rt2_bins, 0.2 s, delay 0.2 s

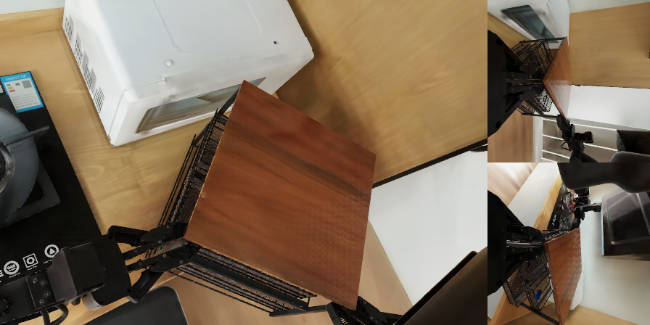R 34 -257 247, 83 47 -31, 49 -87 -1, 10. L 217 -61 250, 0 -99 -12, -100 -1 4, 11. Camera 197 153 817, 16 -51 -85, -36 -83 43

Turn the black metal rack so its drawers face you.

0 131 135 128 127 127 125 255 137 128 127 128 128 128 255
